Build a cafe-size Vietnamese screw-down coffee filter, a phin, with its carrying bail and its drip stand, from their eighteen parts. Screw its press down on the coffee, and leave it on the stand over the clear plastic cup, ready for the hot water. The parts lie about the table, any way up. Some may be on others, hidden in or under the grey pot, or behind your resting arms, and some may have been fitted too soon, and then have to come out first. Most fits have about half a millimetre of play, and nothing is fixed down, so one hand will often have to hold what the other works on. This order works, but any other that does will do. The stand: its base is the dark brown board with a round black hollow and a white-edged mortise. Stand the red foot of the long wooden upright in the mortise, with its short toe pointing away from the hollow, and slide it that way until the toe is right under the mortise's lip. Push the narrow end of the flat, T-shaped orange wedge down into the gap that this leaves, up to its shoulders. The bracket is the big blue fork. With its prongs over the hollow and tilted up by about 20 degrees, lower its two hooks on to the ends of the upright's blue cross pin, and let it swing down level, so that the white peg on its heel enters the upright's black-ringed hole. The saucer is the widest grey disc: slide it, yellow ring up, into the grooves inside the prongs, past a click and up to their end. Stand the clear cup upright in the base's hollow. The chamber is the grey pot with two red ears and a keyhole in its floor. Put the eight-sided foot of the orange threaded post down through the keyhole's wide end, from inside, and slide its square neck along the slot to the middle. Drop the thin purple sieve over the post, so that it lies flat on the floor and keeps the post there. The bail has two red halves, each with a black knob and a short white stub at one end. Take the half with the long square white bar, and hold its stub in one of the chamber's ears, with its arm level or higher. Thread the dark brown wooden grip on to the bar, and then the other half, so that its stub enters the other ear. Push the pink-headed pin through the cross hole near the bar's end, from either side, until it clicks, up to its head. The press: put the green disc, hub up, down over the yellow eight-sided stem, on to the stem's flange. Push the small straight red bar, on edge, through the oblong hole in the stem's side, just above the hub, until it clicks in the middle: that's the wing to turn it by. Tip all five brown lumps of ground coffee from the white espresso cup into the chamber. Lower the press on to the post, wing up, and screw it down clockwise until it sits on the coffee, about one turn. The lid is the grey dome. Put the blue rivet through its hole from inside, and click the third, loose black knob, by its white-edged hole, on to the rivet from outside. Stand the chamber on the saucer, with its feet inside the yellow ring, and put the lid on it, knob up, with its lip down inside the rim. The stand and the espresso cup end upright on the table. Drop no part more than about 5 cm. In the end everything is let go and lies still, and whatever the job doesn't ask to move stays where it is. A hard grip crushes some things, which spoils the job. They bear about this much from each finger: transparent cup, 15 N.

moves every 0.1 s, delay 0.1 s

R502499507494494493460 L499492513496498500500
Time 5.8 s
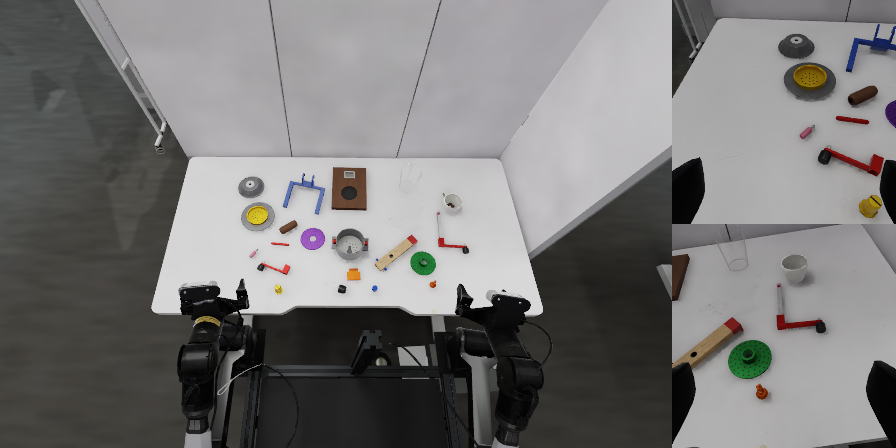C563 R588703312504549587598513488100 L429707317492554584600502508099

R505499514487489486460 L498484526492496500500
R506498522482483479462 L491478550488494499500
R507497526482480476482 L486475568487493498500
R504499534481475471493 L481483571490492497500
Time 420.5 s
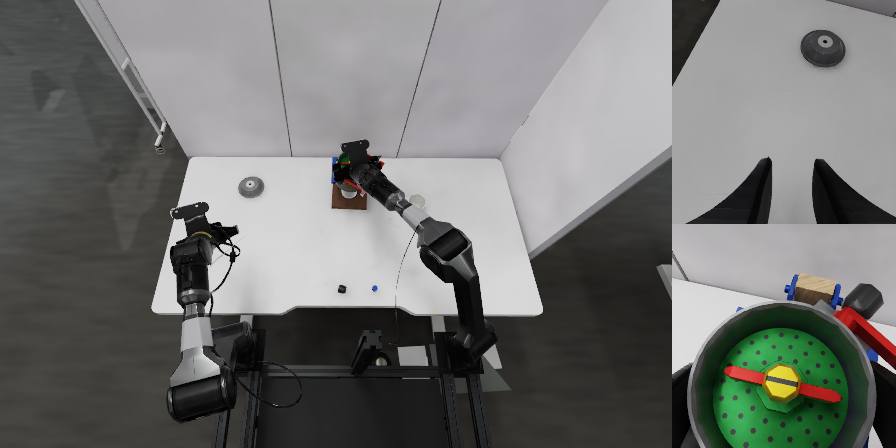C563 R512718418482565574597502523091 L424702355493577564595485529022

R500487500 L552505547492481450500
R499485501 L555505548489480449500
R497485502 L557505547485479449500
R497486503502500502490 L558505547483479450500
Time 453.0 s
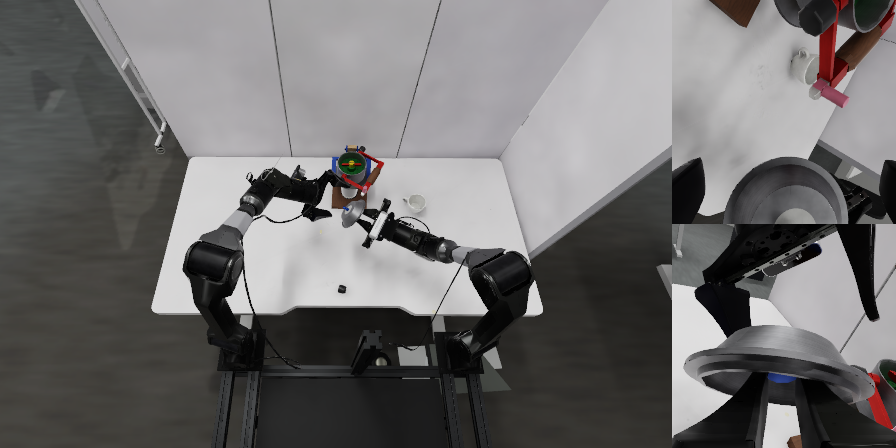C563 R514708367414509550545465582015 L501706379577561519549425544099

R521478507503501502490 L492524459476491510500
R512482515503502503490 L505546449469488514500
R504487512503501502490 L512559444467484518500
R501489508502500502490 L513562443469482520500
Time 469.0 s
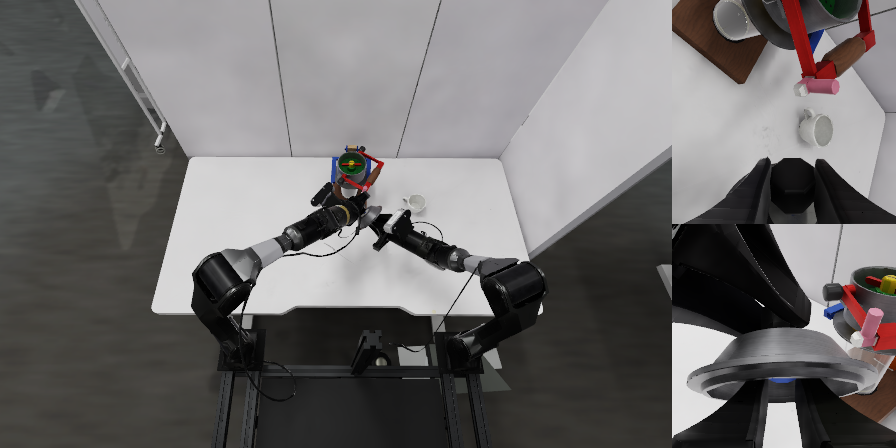C563 R522716369424521561562500578015 L518711374543568559564431534023

R497489501503499503490 L511504491498502499490
R498493501502500502490 L509502493
R500496501501500501490 L507501495499501499490
R500498501 L505500497
R501499501500500500490 L504498498500501499490
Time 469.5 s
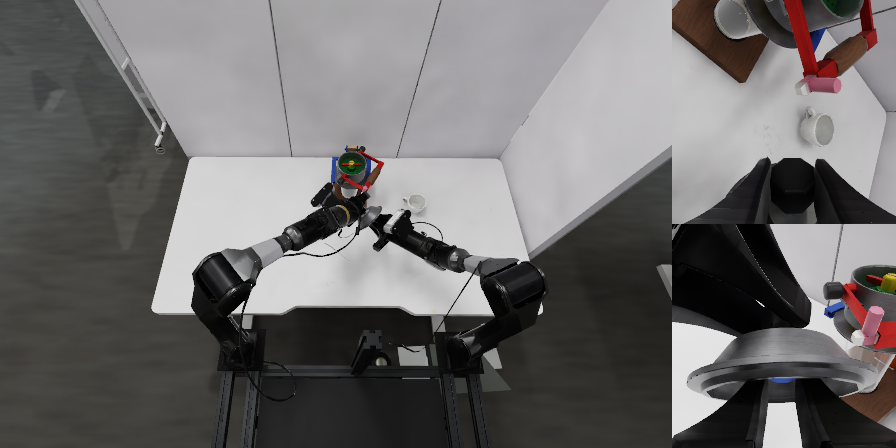C563 R522716369424521561562500578015 L518711374543568559564431534023

R501500501 L504498498
R501501501 L503497499501501500490
L503497499
L503497499
L503497499
L503497499
L504497499
L503497499
L503497499
L503498499
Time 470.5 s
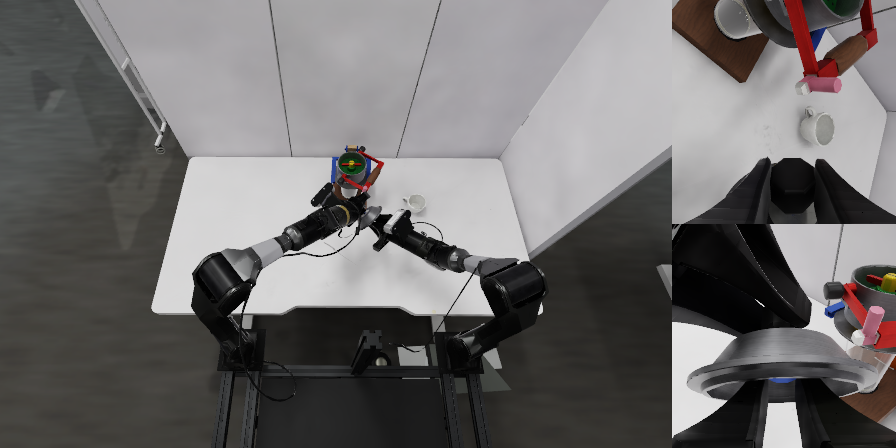C563 R522716369423521561562500578015 L518711374543568559564431534023

R499497501 L505499497
R498494501501500501490 L507500495500501499490
R497491501502500502490 L509502494499501498490
R497488502503500503490 L510503492498502498490
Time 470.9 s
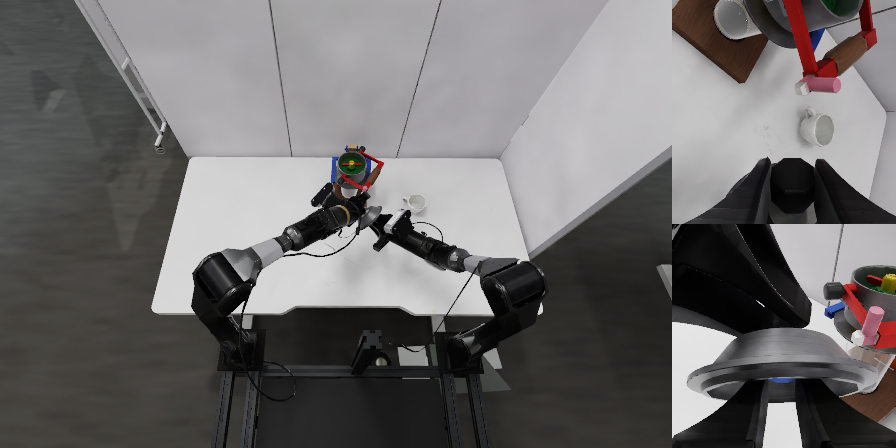C563 R522716369423521561562500578015 L518711374543568559564431533023

R497486503503500503490 L511504491498502498490
R496484503504499504490 L512504490498502498490
R496484503504499504490 L513504491501504496490
R496484503504500504490 L513504491504506494490
R496484503504500504490 L512504490500504496490
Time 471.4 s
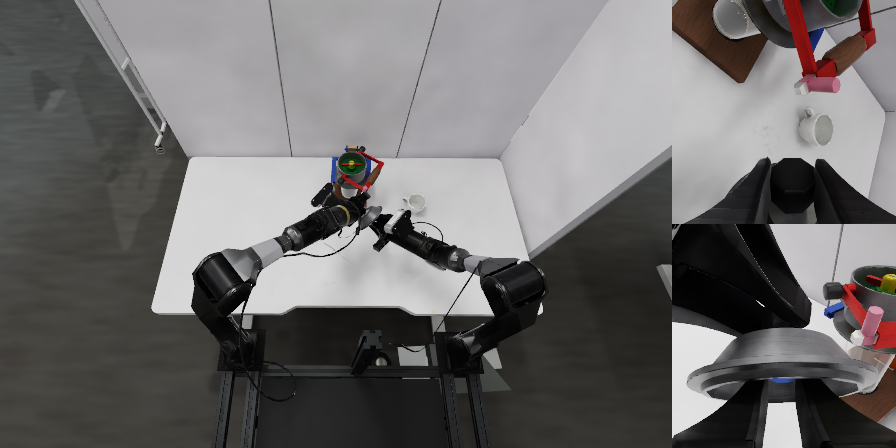C563 R522716369424521561562500578015 L518711374545567560563429532023

R495483502504499504490 L512504490495501500490
R495483502504499504490 L511504490492499503490
R496483502504499504490 L511504489490498505490
R495483502504499504490 L511504490495501501490
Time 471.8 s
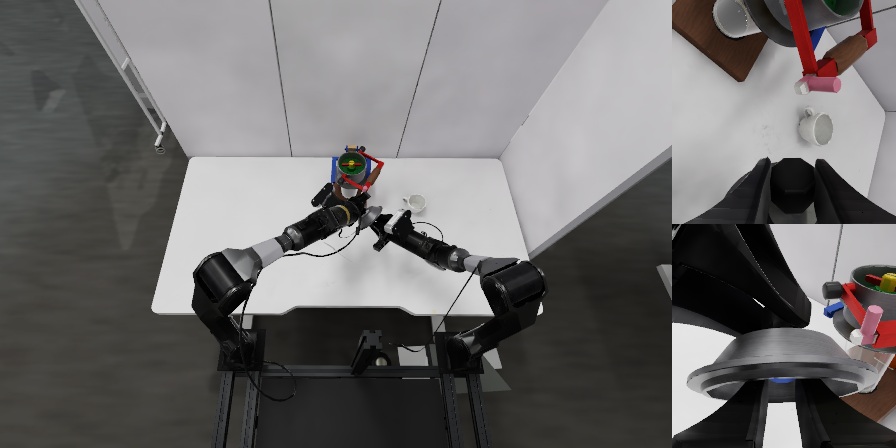C563 R522716369423520561562500578015 L518711374542570558564432536023

R495483502504499504490 L511504490501504497490
R497489502503500502490 L509502493502504496490
R498494501501500501490 L506500495502503497490
R499498501500500500490 L503499497501501499490
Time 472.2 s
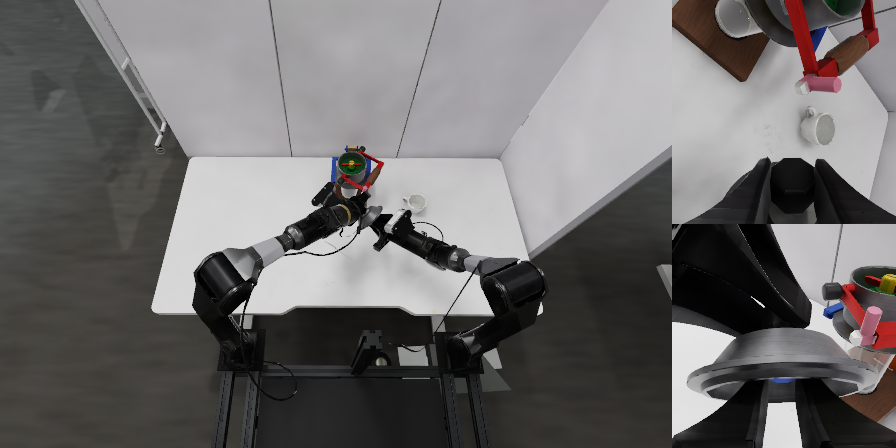C563 R522716369423520561562500578015 L518711374543569558564431535023

R500502500499500499490 L501497499502501500490
L501497499
R500502500 L501497498
L501497499
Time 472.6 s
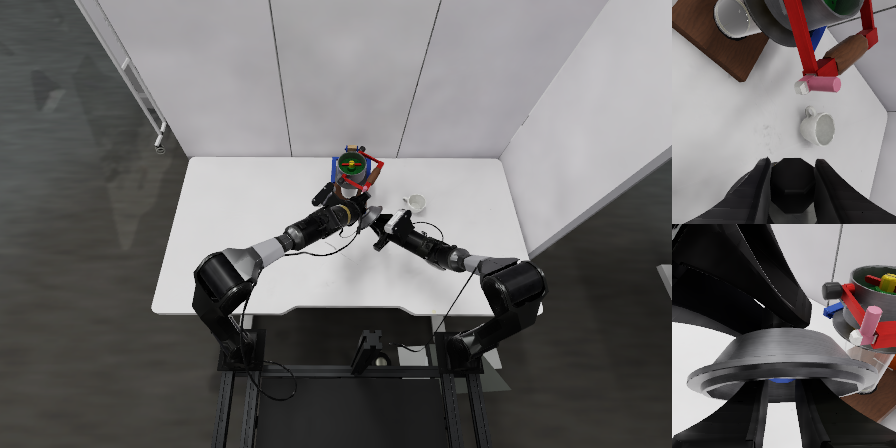C563 R522716369423520561562500578015 L518711374543569558564431534023

L501497499
L501497499
L501497499
L501497499
L501497499
L501497499
L501497499
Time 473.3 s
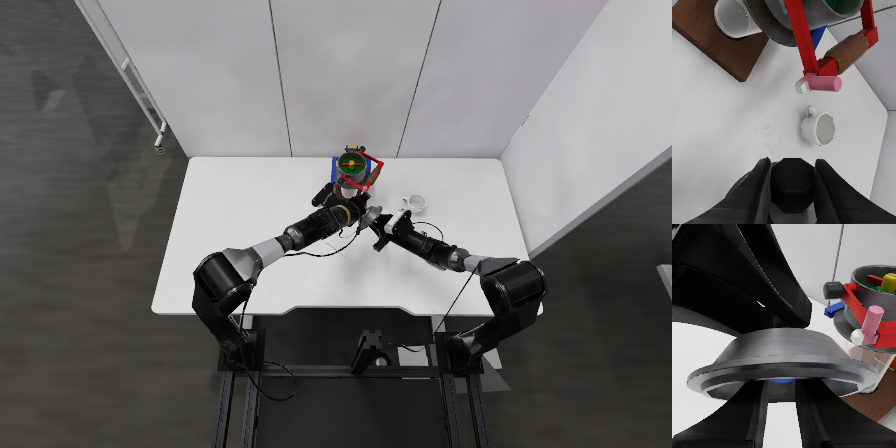C563 R522716369423521561562500579015 L518711374543569559564431534023

R499497501500501500490 L503499498
R499494502501501501490 L505500496499501499490
R498491502502500502490 L507502495
R497488502503500503490 L508503494498501498490
R497486503503500504490 L510503493498502498490
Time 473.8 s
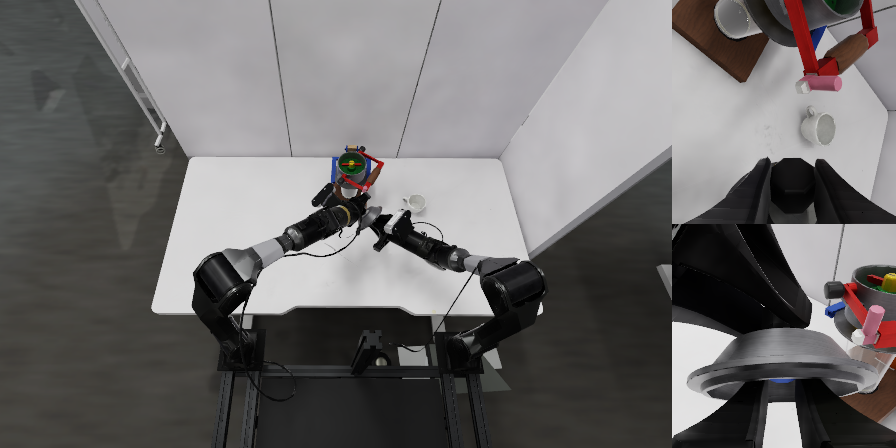C563 R522716369423521561562500579015 L518711374543569559564431533023

R496484503504500504490 L510504492498502498490
R496484503504500504490 L510504492498502498490
R496485503504500504490 L510504492498502498490
R496485503503500504490 L510504492498502498490
R496485503503500504490 L510504492498502498490
R496484503503500504490 L510504492498502498490
R496484503504500504490 L510504492498502498490
R496485503504500504490 L510504492498502498490
R496485503503500504490 L510504492498502498490
R496485503503500504490 L510504492498502498490
R496484503503500504490 L510504492498502498490
R496484503504500504490 L510504492498502498490
R496485503504500504490 L510504492498502498490
R496482503504500504490 L512505491498502498490
R495479503505500505490 L513506489497502497490
R494477503505499506490 L515507488497502497490
R494474504506499507490 L516508487496503497490
R494473504506499507490 L517509486496503497490
R493471504507499507490 L518509485496504497490
R493471504507499507490 L517509486496504497490
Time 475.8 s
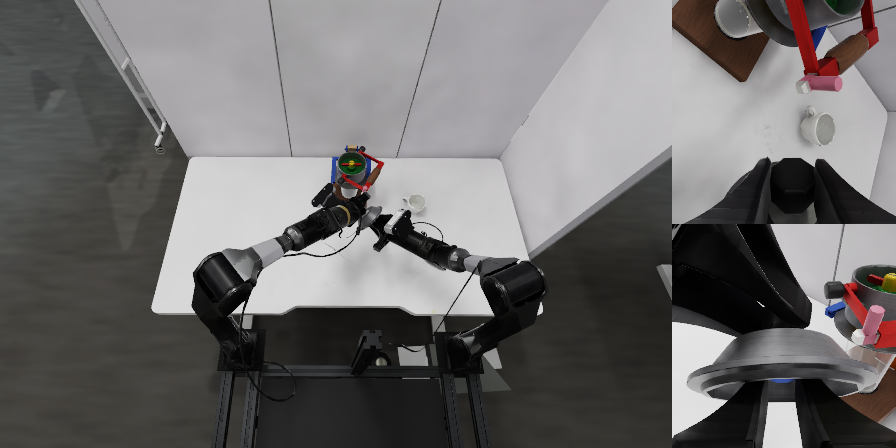C563 R522716369423521561562500579015 L518711374543569559564431534023

R493472504507499507490 L517509486497504498490
R493472504507499507490 L517509486497503498490
R493471504507499507490 L517508486497503498490
R493471504507499507490 L517509486497503498490
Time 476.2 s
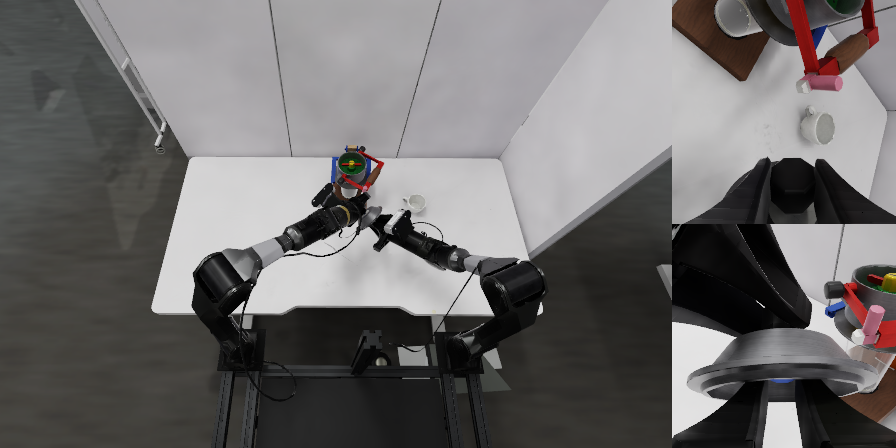C563 R522716369423521561562500579015 L518711374543569559564431534023

R493472503507499507490 L517509485497504498490
R493472503507499507490 L517509485496504498490
R493472503507499507490 L517509486496504498490
R493472503507499507490 L517509486497504498490
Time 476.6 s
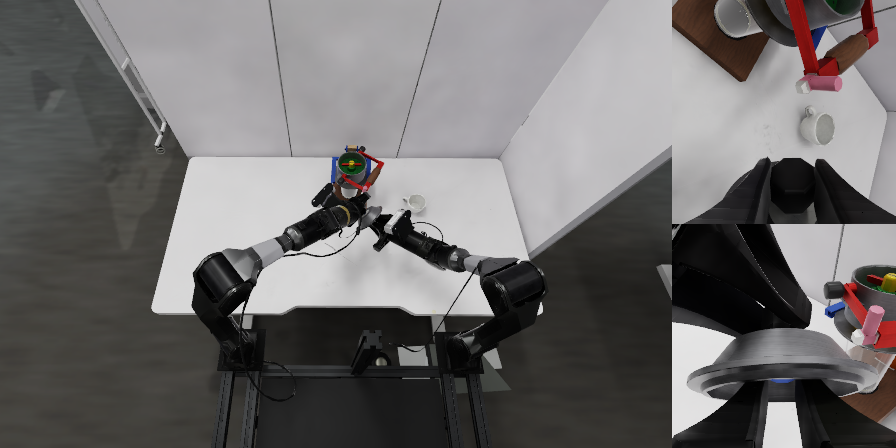C563 R522716369423521561562500579015 L518711374543569558564431534023

R493472504507499507490 L517509486497503498490
R493472504507499507490 L517509486497503498490
R493472503507499507490 L517509486496503498490
R492467504508499508490 L520511483496504498490
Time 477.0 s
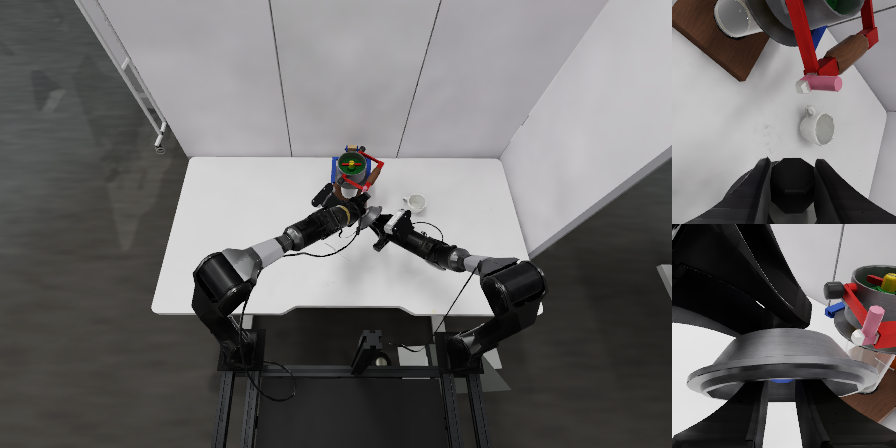C563 R522716369423521561562500579015 L518711374543569559564431534023

R492463504509499510490 L522512481495505497490
R491459504509498511490 L524514479496506496490
R490455504509497513490 L526515477497507495490
R490452504508496515490 L528516475497508494490
R489449504508495516490 L529517474498508494490
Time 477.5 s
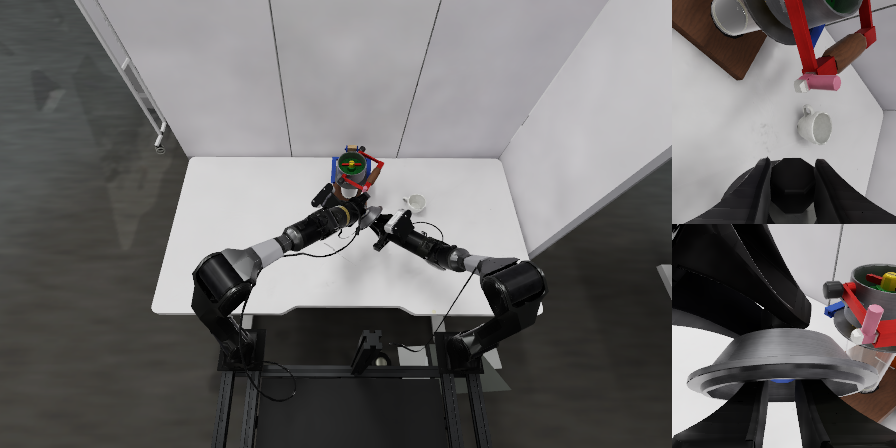C563 R523716369423521561562502578015 L519711374546567559562429533023

R489448505508494517490 L529518473499509494490
R488447505508493517490 L529518473500510494490
R488447505508493517490 L528519473500510495490
R488449505507493517490 L527519473500510496490
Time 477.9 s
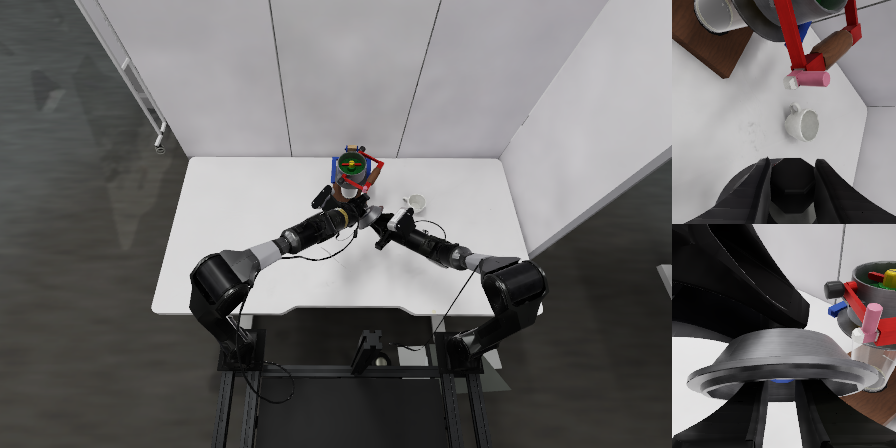C563 R523715369421520558560508580015 L519711374550561561558424528023

R488450504509495516490 L526520474498509497490
R488450504510496515490 L526520473497509498490
R488452503511496514490 L527521473496509499490
R489452503511497514490 L526521474495509499490
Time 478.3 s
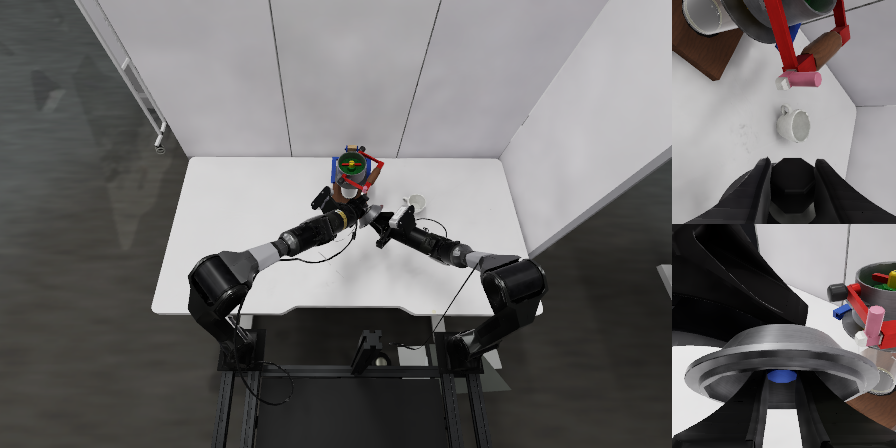C563 R523715370419518556558511580015 L520710374552558563557422526023

R489452503510497513490 L526521474495509499490
R489452503511497513490 L526521474495509499490
R489452504510497513490 L526521474495509499490
R489452504511497513490 L526521474496509499490
